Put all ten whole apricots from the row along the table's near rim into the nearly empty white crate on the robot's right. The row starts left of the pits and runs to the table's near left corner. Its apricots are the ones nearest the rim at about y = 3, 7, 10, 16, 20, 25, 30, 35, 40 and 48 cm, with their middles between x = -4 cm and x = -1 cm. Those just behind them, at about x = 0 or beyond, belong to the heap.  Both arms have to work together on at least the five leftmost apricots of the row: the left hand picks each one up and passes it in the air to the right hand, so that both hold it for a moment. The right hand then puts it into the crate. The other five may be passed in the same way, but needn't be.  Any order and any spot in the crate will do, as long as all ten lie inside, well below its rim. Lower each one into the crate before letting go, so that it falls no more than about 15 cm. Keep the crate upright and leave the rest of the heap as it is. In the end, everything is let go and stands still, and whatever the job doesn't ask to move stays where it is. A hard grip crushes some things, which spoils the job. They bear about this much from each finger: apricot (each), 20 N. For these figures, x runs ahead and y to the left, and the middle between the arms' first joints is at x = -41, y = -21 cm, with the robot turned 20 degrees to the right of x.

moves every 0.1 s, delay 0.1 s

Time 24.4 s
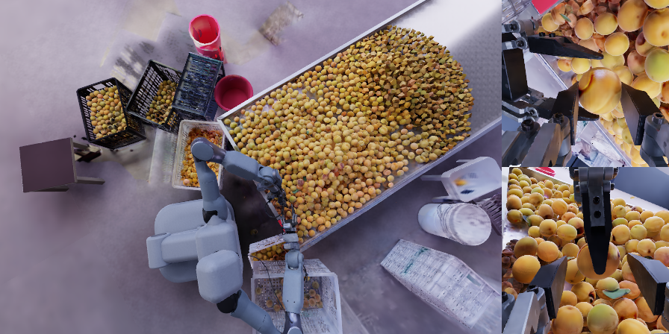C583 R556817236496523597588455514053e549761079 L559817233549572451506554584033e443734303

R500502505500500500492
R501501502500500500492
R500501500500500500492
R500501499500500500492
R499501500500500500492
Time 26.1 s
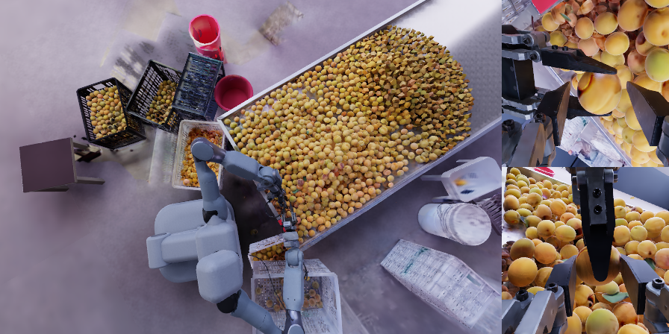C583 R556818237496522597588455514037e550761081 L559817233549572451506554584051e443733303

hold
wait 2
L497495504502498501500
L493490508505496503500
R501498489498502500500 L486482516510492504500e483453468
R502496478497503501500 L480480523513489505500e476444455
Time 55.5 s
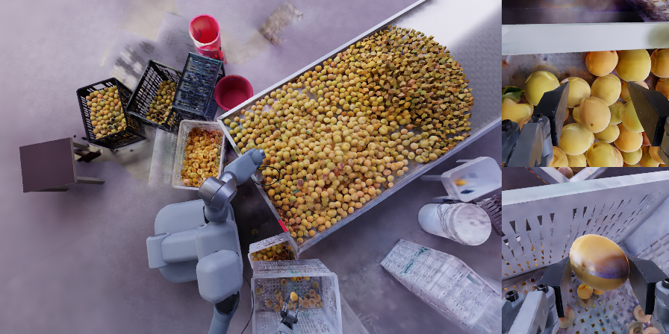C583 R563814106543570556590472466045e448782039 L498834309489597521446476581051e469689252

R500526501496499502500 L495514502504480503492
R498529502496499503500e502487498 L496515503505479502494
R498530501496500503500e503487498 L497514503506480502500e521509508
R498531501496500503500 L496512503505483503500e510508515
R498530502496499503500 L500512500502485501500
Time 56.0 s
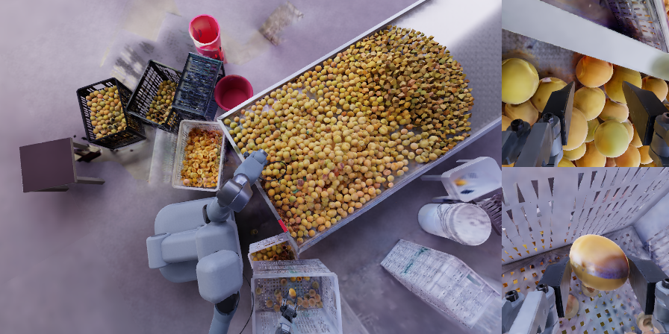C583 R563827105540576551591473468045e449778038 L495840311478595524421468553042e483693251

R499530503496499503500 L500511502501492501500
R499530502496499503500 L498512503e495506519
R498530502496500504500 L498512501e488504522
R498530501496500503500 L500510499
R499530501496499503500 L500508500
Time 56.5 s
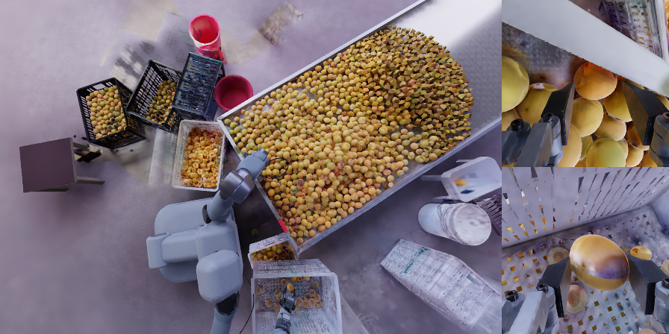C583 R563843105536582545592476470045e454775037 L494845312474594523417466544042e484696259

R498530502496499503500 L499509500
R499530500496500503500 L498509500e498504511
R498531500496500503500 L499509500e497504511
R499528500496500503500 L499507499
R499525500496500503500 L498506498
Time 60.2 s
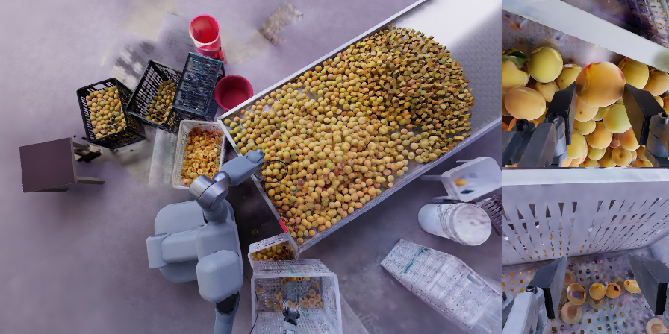C583 R562816110526573563597477487055e461776036 L501829304493597521420482557038e457689254

R498464553510490496500e521493498 L540490456498511486500e459504503
R497478562510491496500e522491498 L541491455498511487500
R493494568510491497500 L541490456498511487500
R492500569510491497500 L539490456498512487500e478507509
R491507569508491498500 L539491457496513487500e477512520
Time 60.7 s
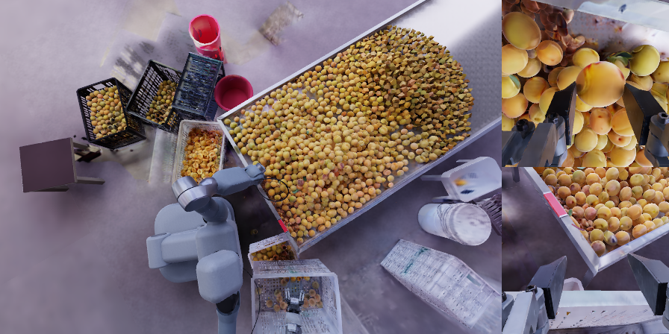C583 R562801140521557580595470497055e473774035 L520825281519597515430502572038e442690254

R492510569508491498500 L538491457494515487500
R491513568508491498500 L538490459492517487500
R491516567508491498500 L537490460490519487500
R491516568509491498500 L537489462489519487500
R492517567509491498500 L538488463489518487500
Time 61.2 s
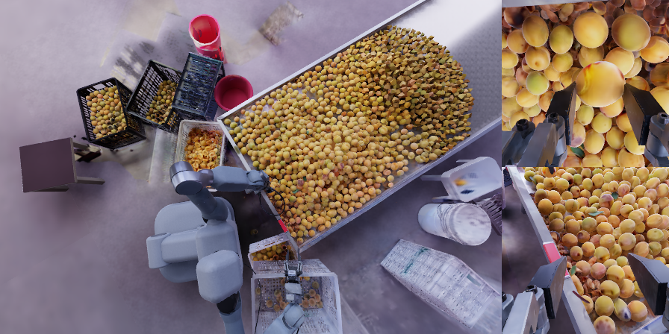C583 R560805176511542590593463505055e496770038 L537822258540591491459527587038e436699270

R493517566508491498500 L537489463489518487500
R496517565508492498500 L536490463489518488500e515537546
R497515560508493498500 L534490467490516489500
R497515553507494499500 L532490470491515490500
R500511536505496500500 L523493481494510493500
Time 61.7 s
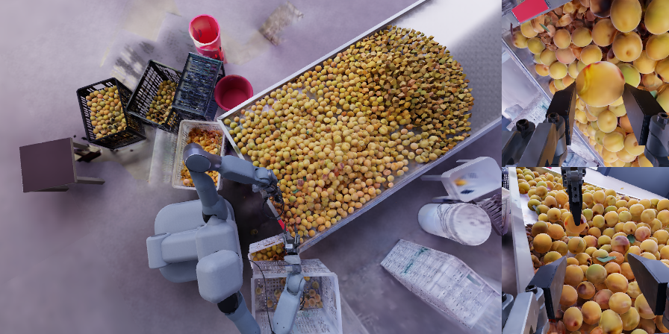C583 R558811210499526597589456513055e527771053 L553818237548577458496550587038e441715291

R501508522503498500500e522496521 L517495490496505495500
R503504510e511492511 L510496497499502497500
R501502503 L506496502e503496498
R502501500 L505496503e501495496
L505497504
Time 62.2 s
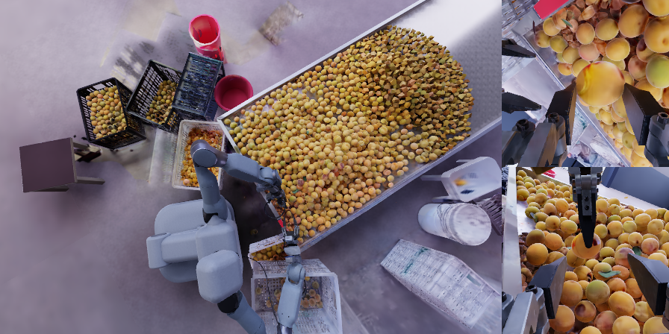C583 R557814219496522597588455514055e536771061 L557817232548573450505554584038e446720296

L505498504
L505497504
L503498502
L502498501
L501498500
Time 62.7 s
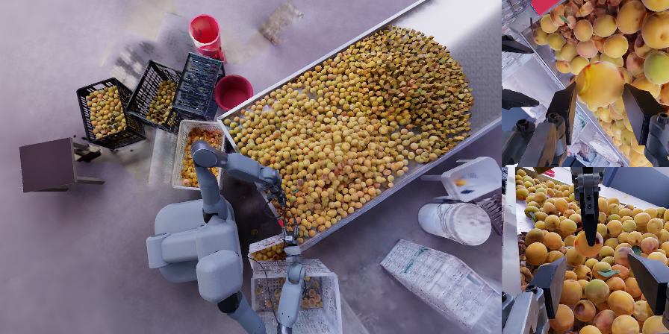C583 R558814219497522597588455513055e536771061 L558817233549572451505554584038e447720295

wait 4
R499503506
R498507513
R496511522
R496512527
R496510527e520495526
R498508524e518492525
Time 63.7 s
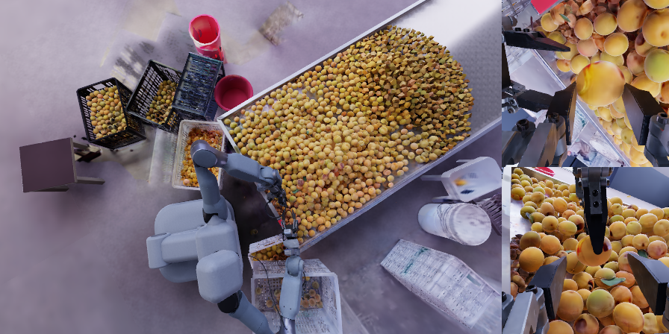C583 R556817229497522598588455513055e542773068 L559817233549572451505553584037e447720295

R499505518499499499495
R500504513499500500495
R502502508500500500492
R500501504500500500492
R500501501500500500492e502495503
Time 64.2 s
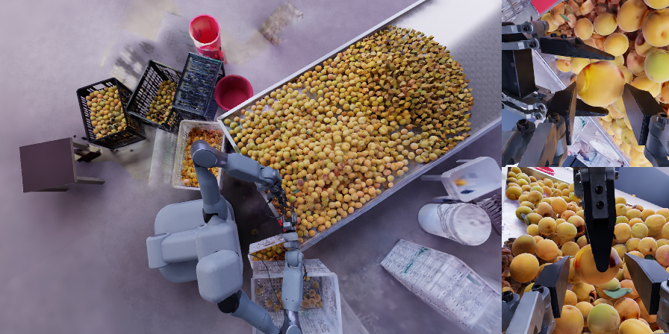C583 R556819236496522597588455514048e548771076 L559817233549572451505553584037e447720295

R499500501500500500492e501494503
R499500500500500499492
R500500500500500500492
R500500500500500500492
R500500500500500500492
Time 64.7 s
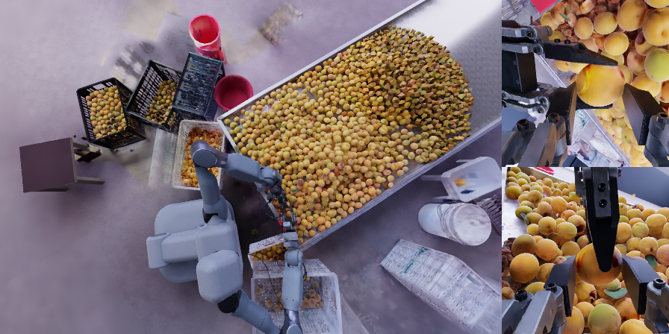C583 R556820237496522597588455514037e549770077 L559817233549572451505553584037e447720295

R500500500500500500492
R500500500500500500495
R500500500500500500506
hold
hold
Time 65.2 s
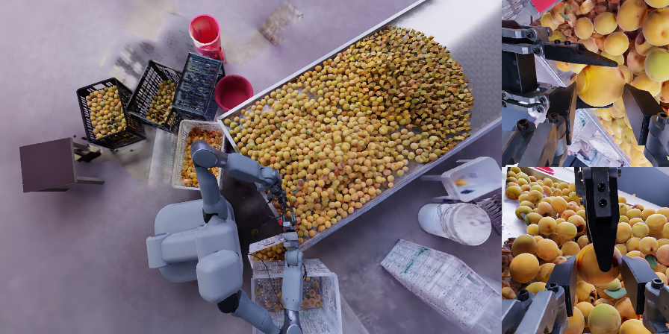C583 R556820237496522597588455514036e549770077 L559817233549572451505553584037e447720295

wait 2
L500501500500500500527
L500501500500500500527
L500500500500500500519
L500500501500500500505
hold
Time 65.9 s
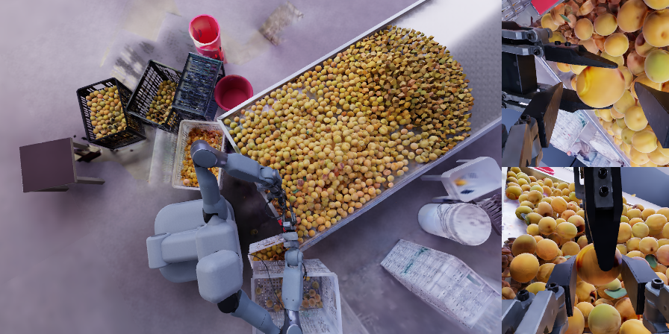C583 R556820237496522597588455514036e548770077 L559817232549572451505553584063e446719295

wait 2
L496494506501498501500
L492487510503497502500
R501497489499502500500 L481482524508495504500
R502495479497503501500 L471482535510492506500e464465458
R501490458495506502500 L468494542511491506500e467469458
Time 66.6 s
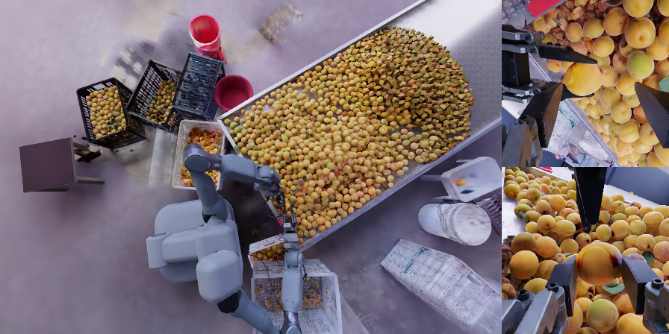C583 R557819234498524597589456512036e545769073 L553812240547578459497547588063e439713288

R499487442494508503500 L466508545511492506500
R495484435493509503500 L464514545510492507500
R491484435493508503500 L465513545510491507500e485482468
R491483435494508503500 L465513545510491507500e491480465
R493485436493509503500 L464514545510491507500
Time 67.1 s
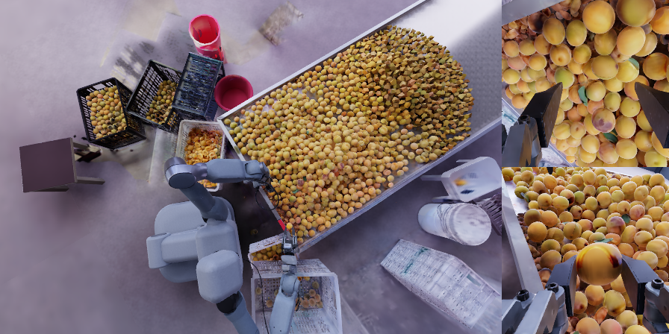C583 R558813202512536593592462502036e519764049 L535816263542589483479528594063e427702271

R493484436493509503500 L464514544510491507500
R494482436494509502500 L464513544509492508500e505485476
R496483436494510502500 L464513544506493510500e518483481
R497483436493510502500 L464515546504493513500
R497486435493510502500 L464514547504492513500
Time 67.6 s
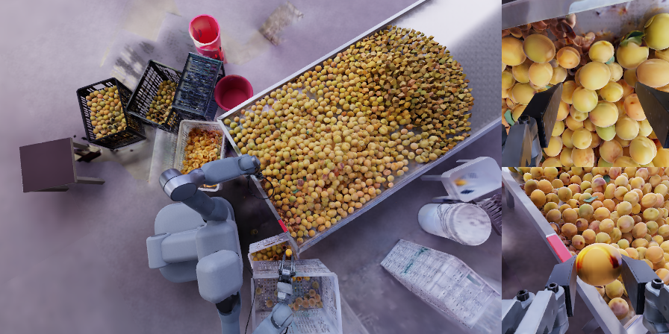C583 R555807166525549583594468490036e479774035 L517823286528596501464509593063e429696260

R499488434494510502500 L465513547504493512500e533490498
R500495433493510502500 L464514547503493513500e540490500
R501500431493511502500 L463513549504493514500
R500507431493511503500 L467512544504494512500
R500513432493511503500 L471511539503494510500e539499506
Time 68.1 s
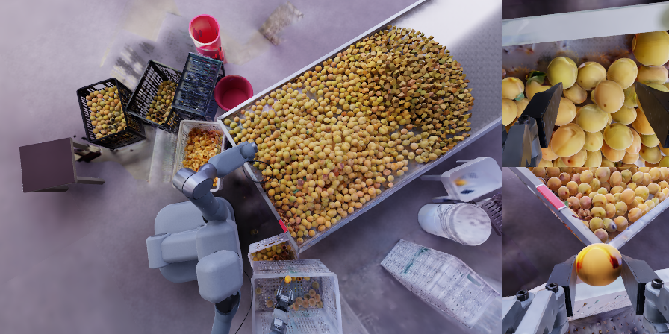C583 R554805131537561570593470478036e452786038 L499830310505599510453493588063e444692262

R500516439494510503500e464490510 L480507527502496508500e541497499
R499518446494509503500e469483508 L485504520502497506500
R498515462495506503500 L494502509
R498509477498504502500 L498501503e525496490
R499505490 Le524496489
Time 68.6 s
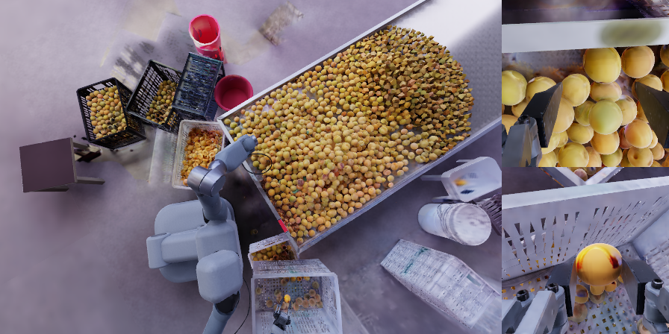C583 R553812105544569558590471467036e438783043 L492833320495599512449487585063e456692263

R499503497e497492500 L496499502
R499502500e499492499
hold
hold
hold
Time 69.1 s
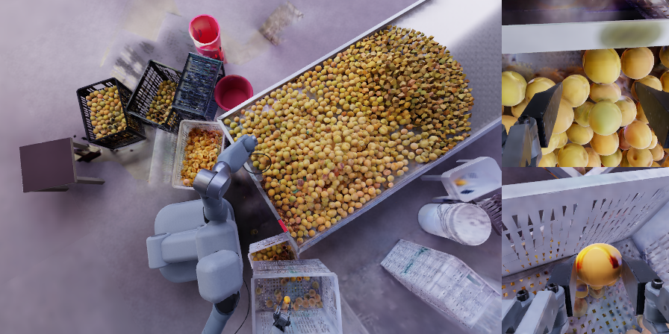C583 R553813103544569557590471466036e436782043 L491833320494599513449486585063e462692261

R499505500499500501500 L500504501500500500495
R499511500498500501500 L499509502500500500495
R499522501497500502500 L496516503500500500492e524504502
R498530502496499504500e501485498 L495519503500500500492e529505503
R498534502495499504500e503483497 L492518502500500502495
R498535501495500504500 L495517500
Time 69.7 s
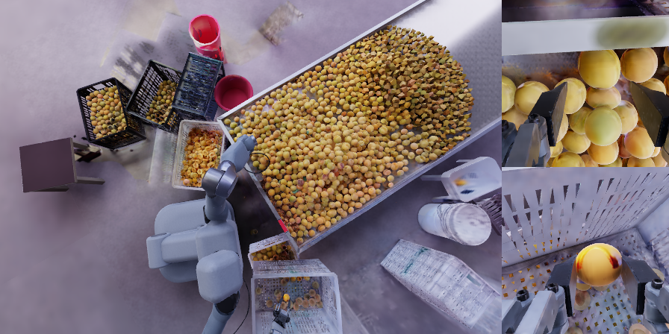C583 R554822102542574553590472467036e437778043 L491838322495599513449486585054e469693262

R497535503496500504500 L497515500
R497535503496499504500 L498513500e514506505
R496534503496499504500 L499512500e515505503
R497534502495499504500 L497510500
R497535502495499504500 L499509500
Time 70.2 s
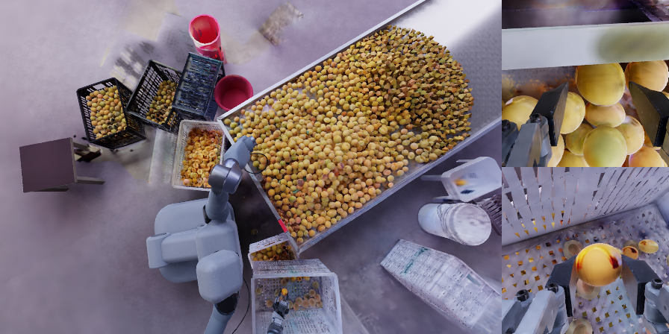C583 R553840102537580546592475470036e441774041 L490845322495599513449486585053e474696266

R497535502496500504500 L499510500
R497535502496500505500 L500509500
R497534501496500505500 L500508500
R498531500496500504500 L501507500
R498529500496500503500 L501506500
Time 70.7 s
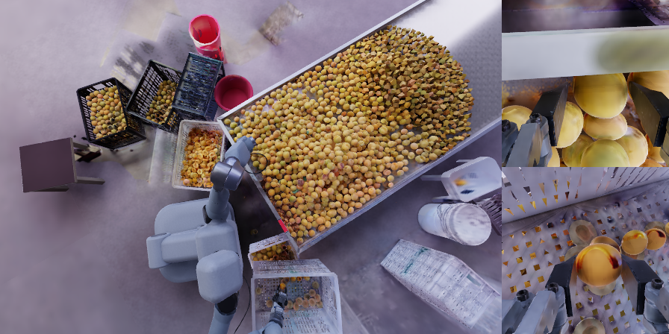C583 R553857102532586540594479472036e449771038 L489849322494599513449486585053e475698269

R498520500497500502500 L501504500
R497513500 L500503500
R499507500499500501531 L500502499500500500495
R499503500500500501531 L500501499500500500495
R500501500500500500522e499505500 L501501499500500500492
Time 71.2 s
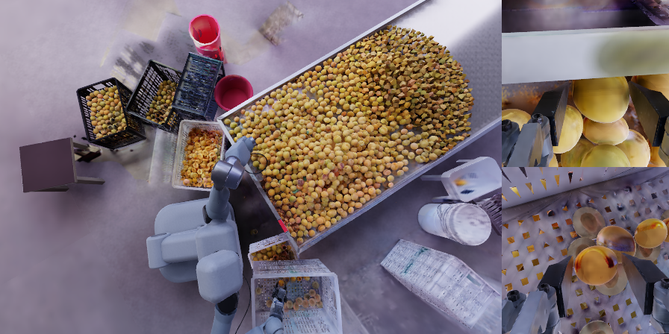C583 R552864102529588536594480472052e453770037 L489851323494599513449486585051e475699270

R499501500500500500506e499505500 L501501499500500500492
L500501499500500500492
L500501499500500500492
L500501499500500500495
L500500499500500500495
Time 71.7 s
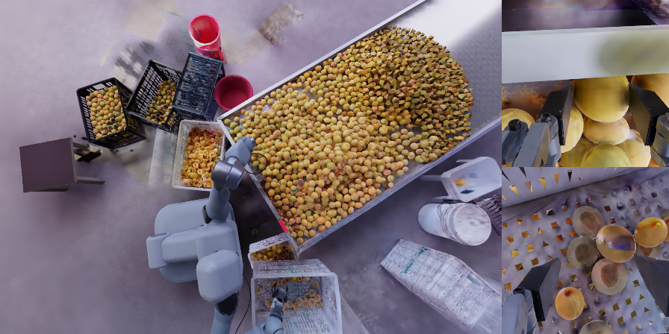C583 R552864102529588536594480472066e453771037 L489851323495599513449486585044e476699270

L500500499500500500506
hold
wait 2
R500488500501498500500 L500496499
R500477500503497499500 L500492499
R504454500506496497500 L500482501
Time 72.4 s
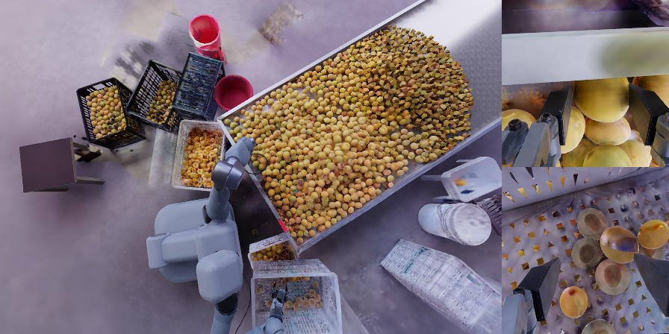C583 R551862102528588538595481474066e452772037 L489850322494599513449486585044e475698269

R503438499508494496500 L500475503
R507429497509493494500 L502463503500501497500
R506429496509493495500 L505454502499503494500
R506429500509493495500 L517456489499504491500
R506429505509493495500 L529462476499504488500e474484466
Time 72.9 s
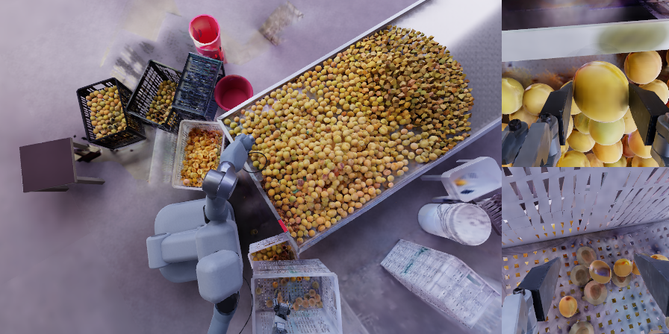C583 R551830104526579555597480484066e447776039 L492834320500599510452491587044e468692259

R506438524510492494500 L534477461497505488500
R506447539511491494500e521493494 L536488456498505489500
R503465555511490495500e523490494 L537493451497505490500
R503482563510491496500 L536493452497506490500e470497491
R499494570510491497500 L536493453498506490500e465500498
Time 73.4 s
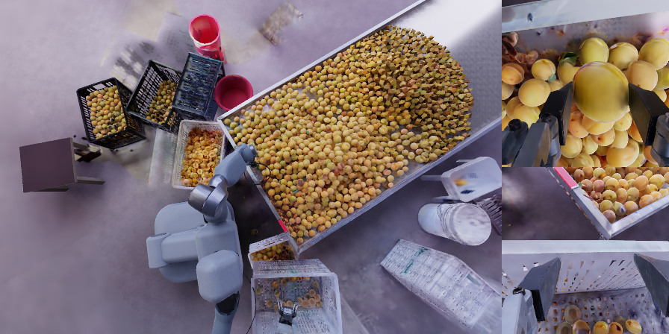C583 R554803124523564574596473494066e458775036 L509825299520598505459504591044e458686246

R500499571510491496500 L539493451497505489500
R499505570509491497500 L538493451496506490500
R499509570508492498500 L536493452495507491500e477506514
R498513570508492498500 L537492453492509491500e477510529
R498515569509491497500 L539491450488510491500
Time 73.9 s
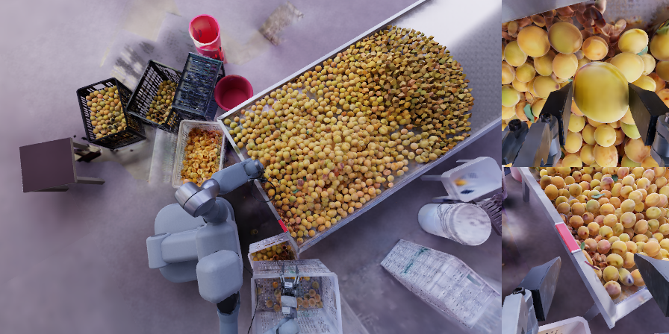C583 R556803161515548586594466502066e480772035 L528823273537593494470518594044e447687249

R499515568509491498500 L538491454488510491500
R500515568509492498500 L538492456489510491500
R502515567509492498500 L538492455489510492500
R502516567509492498500 L539492454488510492500e514519541
R504515561508493498500 L536492458489509492500e514522541
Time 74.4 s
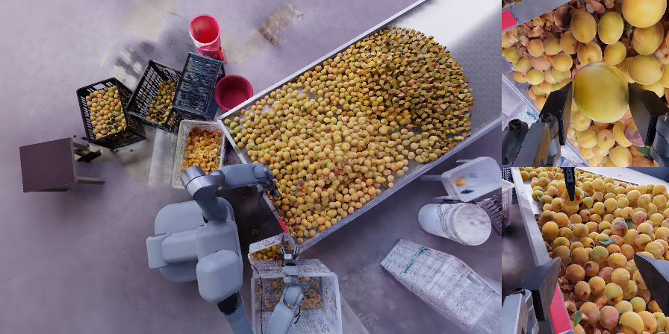C583 R556809197504532595591459511066e513770045 L547819247546582466492542590044e450693264

R504514555507494498500 L533492463490507492500
R505510537505496499500e537499532 L523495475494505495500
R504507523503498500500e523492522 L515497486496503497500
R506503509 L509497495498502498500
R503501503 L504498500
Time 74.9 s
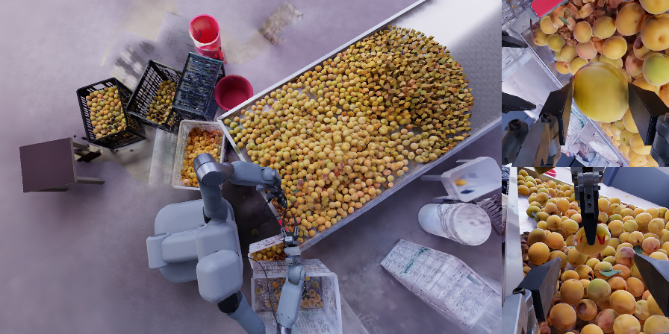C583 R557814218496523597588455514066e535772060 L558817232548572451505554584044e457700276

R503499500 L502498502
R502499500 L502498502
L502498502
L502498502
L501499501
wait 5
R500502508
R499504515
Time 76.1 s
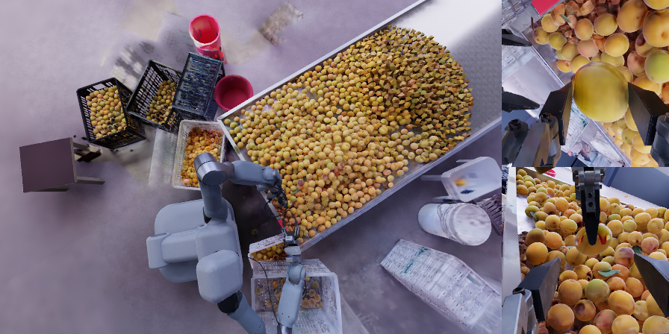C583 R558814219496523597588455514066e536772061 L559817233549572451506554584044e457700277

R496508523
R497509529
R496508529e521495527
R498507525e518493526
R499506518499500500495
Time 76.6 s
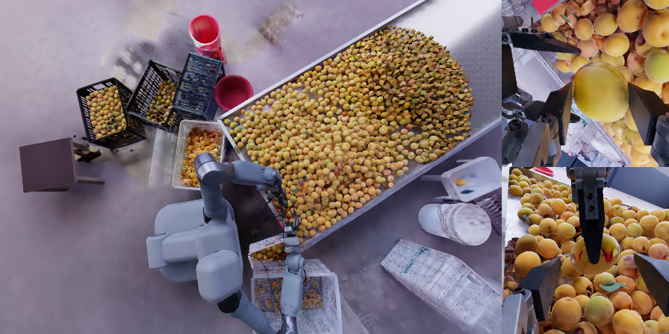C583 R557817232496522597588455514066e545772071 L559817233549572451506554584044e457700277

R499505514500500500495
R499503509500500500492
R499503505500500500492e504494507
R500501502500500500492e502493504
R500501500499499500492
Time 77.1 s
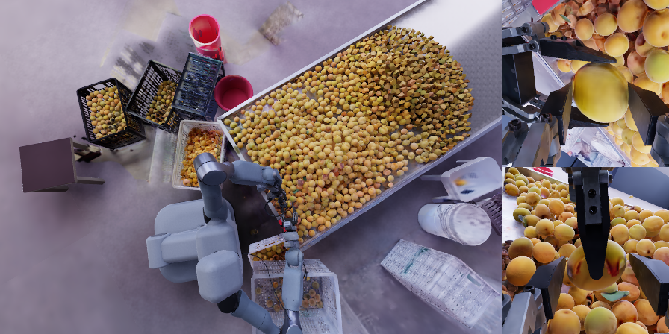C583 R556818237497522597588455513056e549771077 L559817233549572451506554584044e457700277

R500500500500500500492
R499500500500500500492
R499501500500500500492
R499501500500500500492
R499500500500500500495
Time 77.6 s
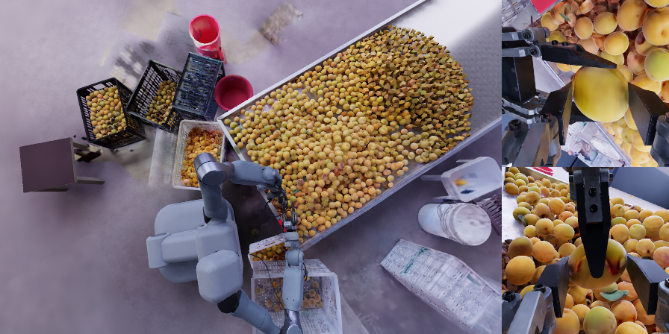C583 R557818237497523597588455514048e549770078 L559817233549572451506554584044e457700277

R499500500500500500495
R499500500500500500506
hold
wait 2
L500500500500500500515
L500500500500500500515
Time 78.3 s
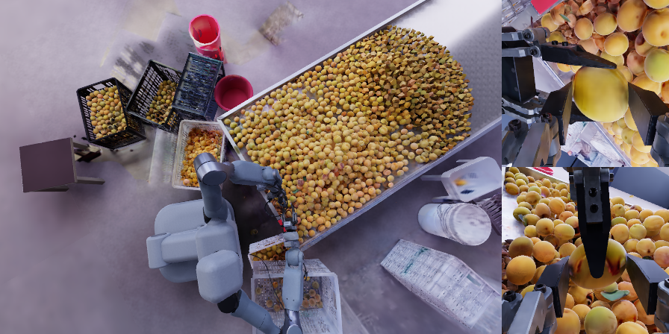C583 R556818237497523597588455514047e549770077 L559817233549572451506554584046e457700277

L500500500500500500511
hold
hold
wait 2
L496494505502498501500
L492487510503497502500
